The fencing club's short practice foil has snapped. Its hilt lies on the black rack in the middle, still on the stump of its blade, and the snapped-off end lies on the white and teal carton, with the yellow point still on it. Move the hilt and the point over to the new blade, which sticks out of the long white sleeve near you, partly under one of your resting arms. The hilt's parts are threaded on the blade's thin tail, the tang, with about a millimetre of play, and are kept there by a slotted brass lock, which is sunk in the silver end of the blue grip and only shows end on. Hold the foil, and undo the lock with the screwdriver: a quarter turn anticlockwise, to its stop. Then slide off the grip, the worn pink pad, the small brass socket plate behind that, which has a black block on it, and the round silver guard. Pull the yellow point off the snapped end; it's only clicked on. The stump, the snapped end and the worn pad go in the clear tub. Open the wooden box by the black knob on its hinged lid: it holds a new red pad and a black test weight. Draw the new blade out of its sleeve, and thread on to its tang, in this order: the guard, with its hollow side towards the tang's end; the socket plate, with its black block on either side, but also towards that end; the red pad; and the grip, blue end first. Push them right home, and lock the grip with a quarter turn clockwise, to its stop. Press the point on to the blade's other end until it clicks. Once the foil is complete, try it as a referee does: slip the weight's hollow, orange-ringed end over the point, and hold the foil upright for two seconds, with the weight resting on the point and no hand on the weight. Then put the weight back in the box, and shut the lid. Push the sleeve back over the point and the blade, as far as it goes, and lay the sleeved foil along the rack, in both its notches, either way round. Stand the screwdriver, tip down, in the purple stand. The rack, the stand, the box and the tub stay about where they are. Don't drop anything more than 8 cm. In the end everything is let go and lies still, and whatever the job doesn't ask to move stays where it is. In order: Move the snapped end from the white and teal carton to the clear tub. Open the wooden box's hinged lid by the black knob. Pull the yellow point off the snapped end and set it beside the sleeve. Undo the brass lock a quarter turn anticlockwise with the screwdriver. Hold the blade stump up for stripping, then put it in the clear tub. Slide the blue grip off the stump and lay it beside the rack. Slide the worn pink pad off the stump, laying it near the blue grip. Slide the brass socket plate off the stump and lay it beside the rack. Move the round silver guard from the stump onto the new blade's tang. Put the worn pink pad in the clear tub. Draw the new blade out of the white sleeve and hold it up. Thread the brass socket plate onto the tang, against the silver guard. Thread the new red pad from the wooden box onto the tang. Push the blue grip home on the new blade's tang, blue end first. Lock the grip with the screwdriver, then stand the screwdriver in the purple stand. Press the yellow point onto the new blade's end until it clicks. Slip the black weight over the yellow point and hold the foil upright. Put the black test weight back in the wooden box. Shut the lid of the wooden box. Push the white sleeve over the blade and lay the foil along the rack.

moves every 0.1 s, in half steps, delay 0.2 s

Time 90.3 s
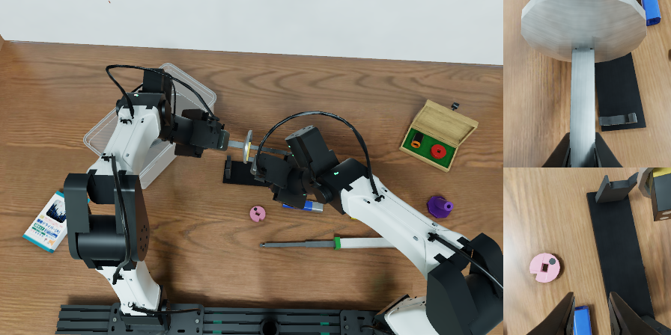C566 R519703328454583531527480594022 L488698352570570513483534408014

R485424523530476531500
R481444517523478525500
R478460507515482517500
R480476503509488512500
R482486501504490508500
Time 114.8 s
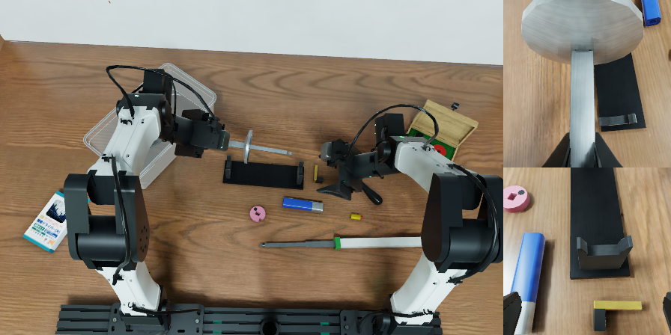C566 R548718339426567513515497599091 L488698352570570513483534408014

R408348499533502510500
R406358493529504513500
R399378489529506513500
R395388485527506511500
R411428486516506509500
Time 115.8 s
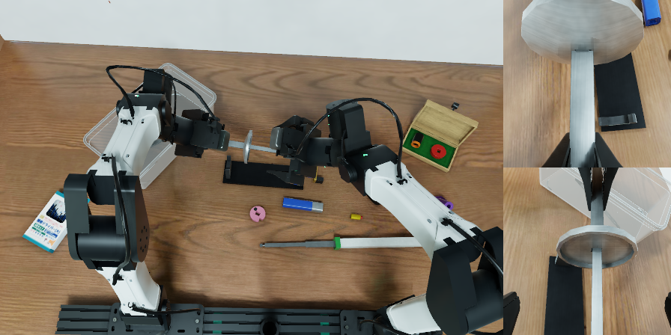C566 R517689342424556533516466593092 L488698352570570513483534408014

R480492501
R480488503502500506500
R478486505502500506500
R476484505502500508500
R476480507504500508500
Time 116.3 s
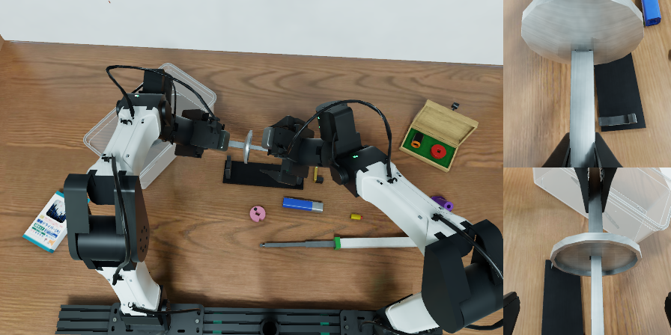C566 R514692343425557535518466592092 L488698352570570513483534408014

R476476505504500508500
R480474503504498506500
R484470501504498506500
R486466501506498508500
R486464501506498508500
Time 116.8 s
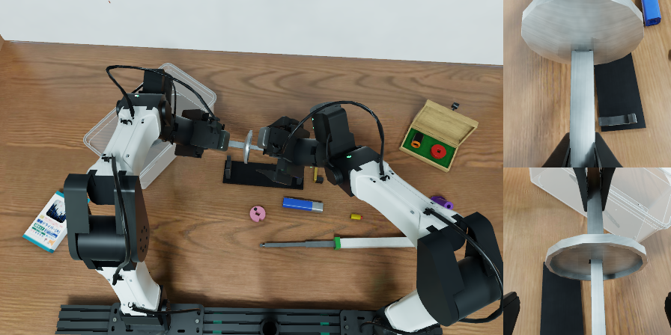C566 R512694344426557535519467593092 L488698352570570513483534408014

R486464501506496508500
R486464499506496508500
R486464501506496508500
R488466501506498508500
R490468500506498506500
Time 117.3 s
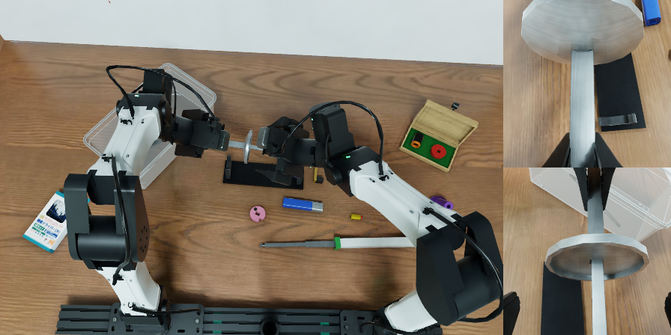C566 R512694344426557535519467593092 L488698352570570513483534408014

R494474498504498504500
R496478498504498504500
R498482498
R500490498
R500496500
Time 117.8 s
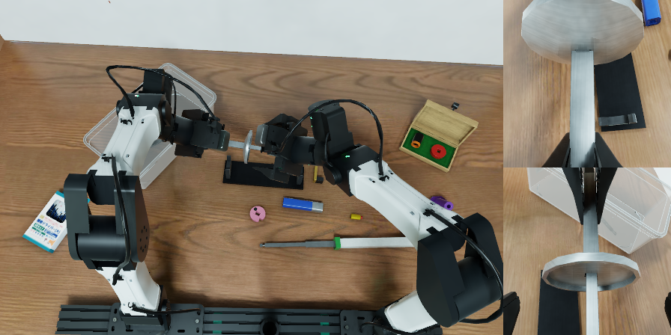C566 R510691344424554536519466592092 L488698352570570513483534408014

hold
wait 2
R490510506
R481520511
R473534515
R471554519494502498500
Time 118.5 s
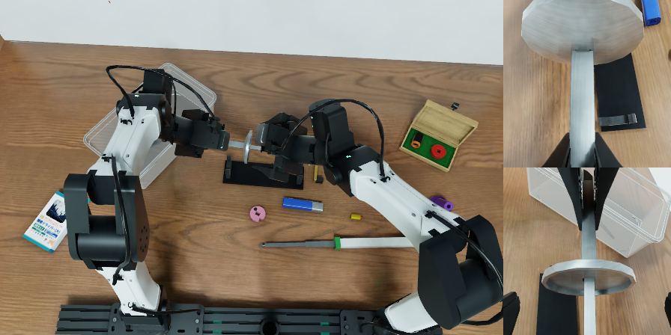C566 R509689345423553537519464591092 L488698352570570513483534408014

R477568521490502495500
R483566519490504493500
R491550516494504494500
R497538514496506494500
R503534512496506494500
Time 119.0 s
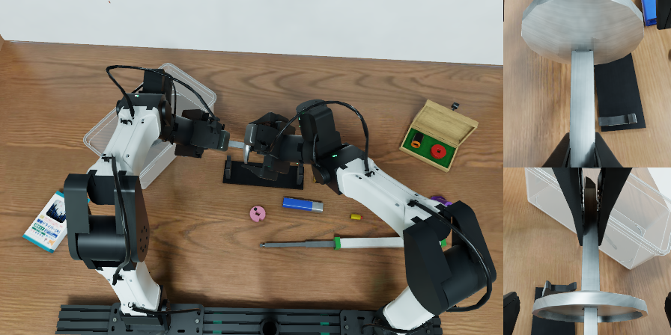C566 R504693347421551535518464592092 L488698352570570513483534408014

R503536512494506494500
R502536510494504494500
R504536510494504492500
R504532508496504494500
R504518506
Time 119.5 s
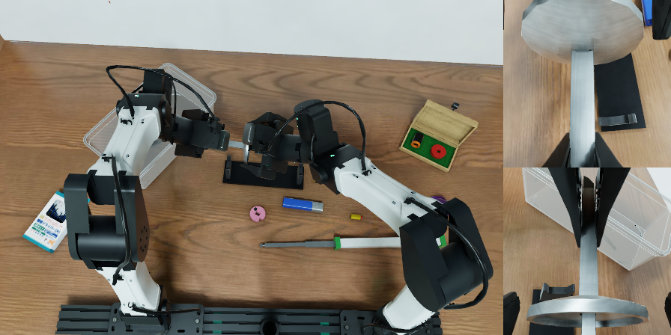C566 R503694347422551535518465592092 L488698352570570513483534408014

R502508502500502498470
R502504500500500498470
R500504500500500500485
R500502500500500500487
R502502500500500500487
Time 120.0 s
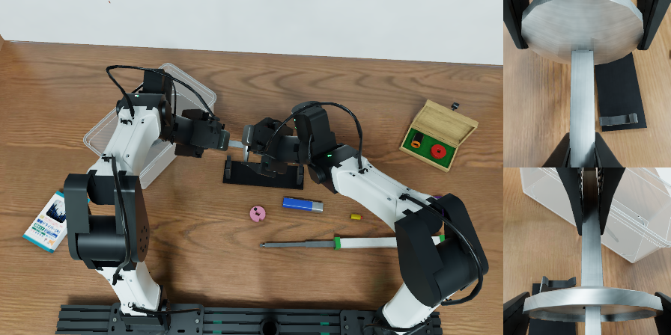C566 R503697348423553536519465592076 L488698352570570513483534408014

R502502500500500500487
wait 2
R528504493
R553506487498502498490
R571508478
R587504476
R589502474 L500494498
R587500474 L502494500
R587498474 L502494500
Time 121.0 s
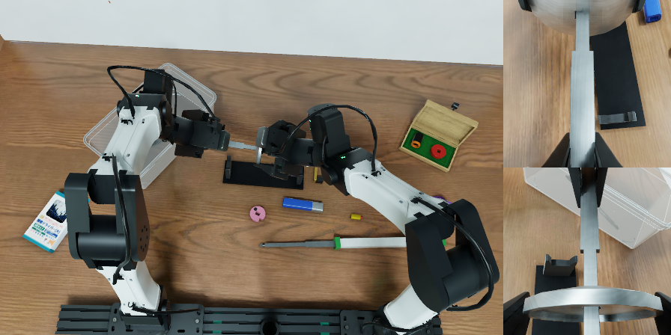C566 R512698347424554536520467592076 L487699352569571513483534407014

R585496472 L502494500
R583496470 L500494500
R579494470506496500490 L500494500
R579482478508496500490 L500496500
R579468486510494502490 L498496502
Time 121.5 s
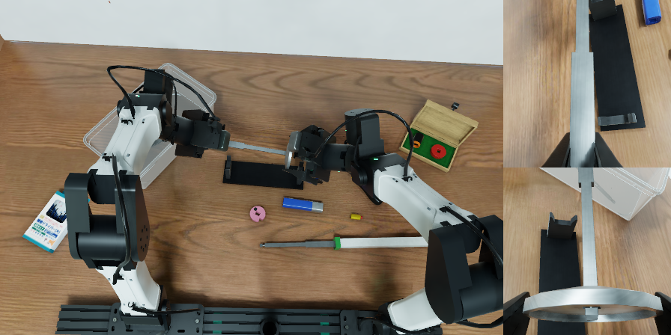C566 R529700344425555536522469592076 L488699352569571513483533407014

R578464492506492504490 L496498502
R576458500506490506490 L496500502
R575456510508488506490
R549466510510488505490
R549474510508488506490 L480496507500494504490
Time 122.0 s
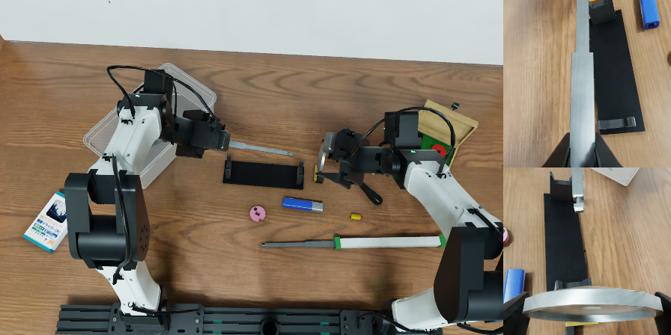C566 R548700342428560534524475594076 L488698351571570512483534407014

R558472505504490506490 L465490514500488506490
R575466512504492506490 L453486520500484508490
R555468513510492505490 L459486522502486508490
R553470513512492505490 L447482531502480510490
R561470509506494506490 L434480537501474512490
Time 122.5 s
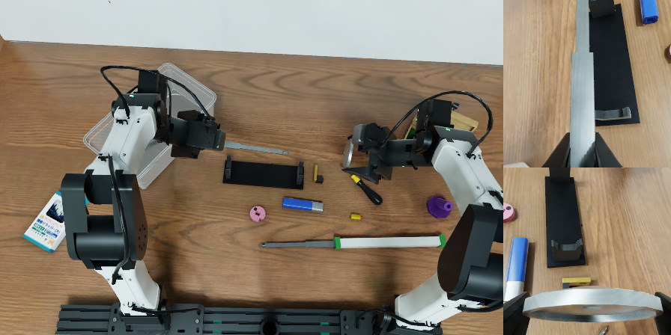C566 R562698344428563530524482595076 L485698351569571513486531406014

R575470512504494506490 L418480542499466514490
R555474513510494505490 L438484535499474512490
R535476512514494503490 L436484533497472512490
R524476507510494505490 L426482538497470514490
R524476505504494506490 L414484542497464514490
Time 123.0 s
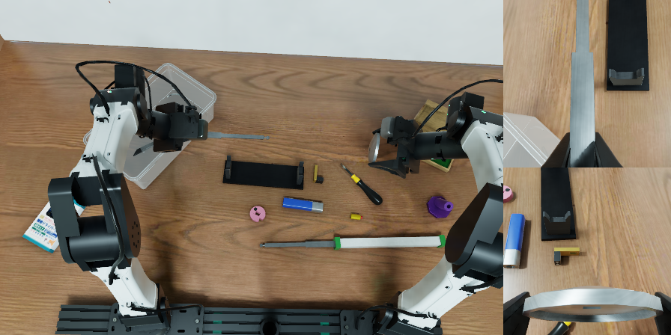C566 R575696345428564527523484596076 L473696356563574522498530405014

R520482505506496506490 L406486545495462516490
R510486505508498504490 L406494543491462516490
R502484502506498504490 L408496543491462516490
R500484502506498506490 L406498543491460516490
R500484502504498506490 L404498541489460515490
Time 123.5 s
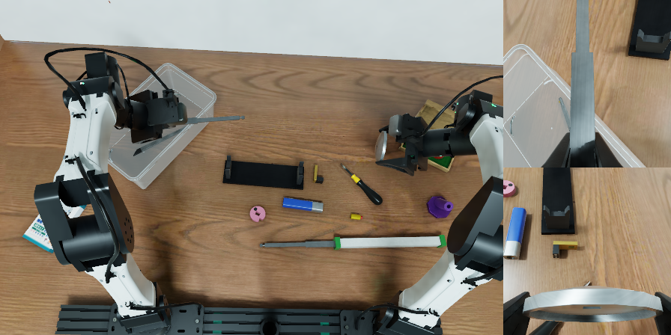C566 R579695346427564526520484597076 L459692362553579532514529405014

R500486500504500506490 L404496541491460514490
R500488502504500506490 L406516543491460516490
R500490500504500506490 L408536543491460516490
R498490500 L434536533491470512490
R498492500 L455556518490480508490
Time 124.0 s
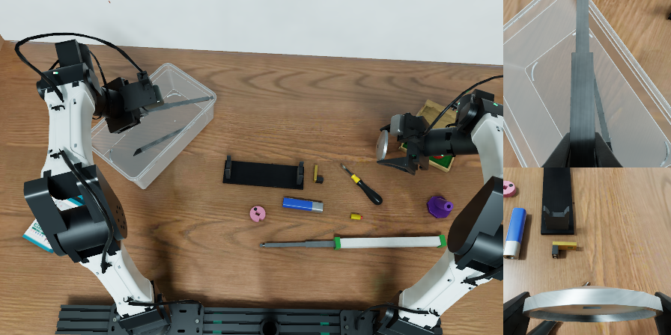C566 R579694346427563526519483597076 L443691368539584538532527409014

R498496500 L474568509494486506490
L484588501492490504490
L489588485486492503490
L489582489488492503490
L488576495490492502490
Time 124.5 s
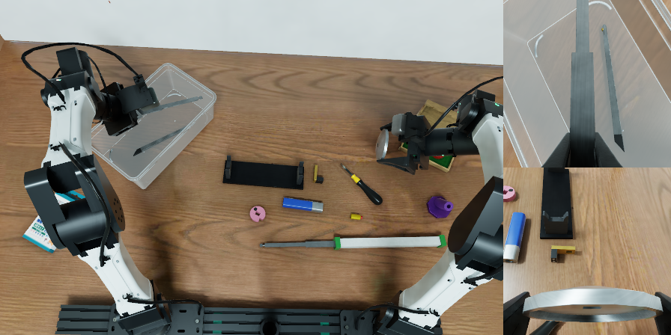C566 R579693346425561527520482596076 L438701371533585540539527412014

L488576495490492502490
L490574493490494502490
L490564493490494502490
L490554493490494502490
L488546499494494502490
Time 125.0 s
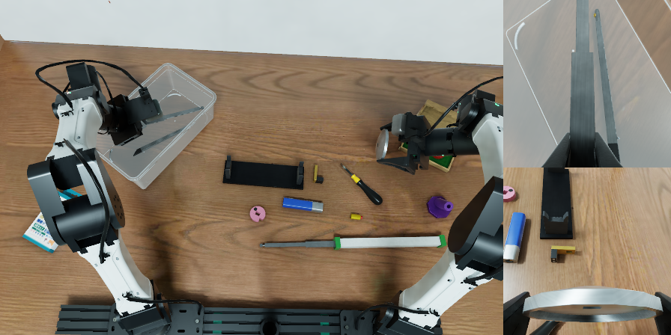C566 R579693346425561527520482596076 L438711370533586540539526412014

L486544501494494504490
L486546503494494504490
L486546503494494504490
L486548501494494504490
L488542497494494502490
